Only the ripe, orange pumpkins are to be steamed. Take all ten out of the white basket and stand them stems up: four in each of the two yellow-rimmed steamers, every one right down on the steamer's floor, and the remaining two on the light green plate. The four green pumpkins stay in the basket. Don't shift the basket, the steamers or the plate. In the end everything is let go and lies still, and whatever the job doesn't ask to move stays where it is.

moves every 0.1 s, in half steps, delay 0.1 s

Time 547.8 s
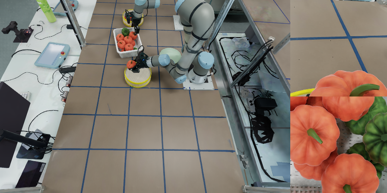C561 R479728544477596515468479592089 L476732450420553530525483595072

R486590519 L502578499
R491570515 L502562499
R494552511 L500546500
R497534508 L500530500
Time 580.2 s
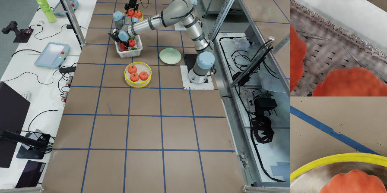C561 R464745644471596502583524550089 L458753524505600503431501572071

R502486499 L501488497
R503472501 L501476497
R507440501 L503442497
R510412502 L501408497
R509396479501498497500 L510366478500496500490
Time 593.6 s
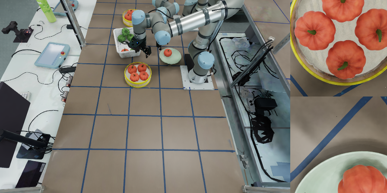C561 R542732507517598494569493572089 L500706453506600505417502555089

R288422510481490532500
R282428508479490533500
R279438510481490532500
R277444510481490532500
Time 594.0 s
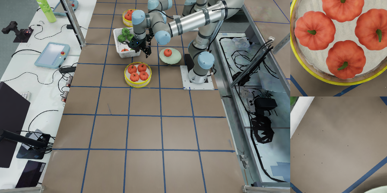C561 R517723507505599486566508575089 L500706453506600505417502555089

R277452510483490531500
R277456510483492531500
R294466510485492526500
R309474510488494522500
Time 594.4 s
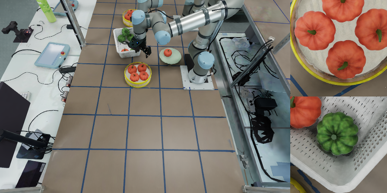C561 R490717508493597478561522576089 L500706453506600505417502555089

R350482508492496516500
R383490505494496511500
R425494503496498506500
R455498501
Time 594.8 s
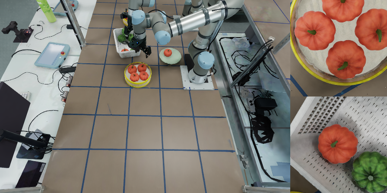C561 R473715509487596475558528577089 L500706453506600505417502555089

R477500501
R488500503
R494500502
hold
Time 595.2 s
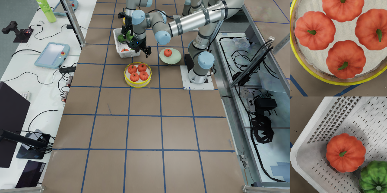C561 R470715509486596474557529577089 L500706453506600505417502555089

hold
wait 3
R497510499
R493520499
R482550494503500501500
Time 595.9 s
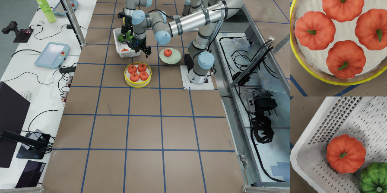C561 R469715509486596474557529577089 L500706453506600505417502555089

R474576489
R464614482503502503500
R460642476505502502500
R462648470
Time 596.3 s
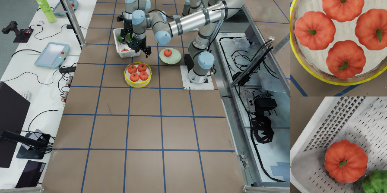C561 R465728507486596475558528577089 L500706453506600505417502555089

R465646469
R473626472
R479608476
R484588478
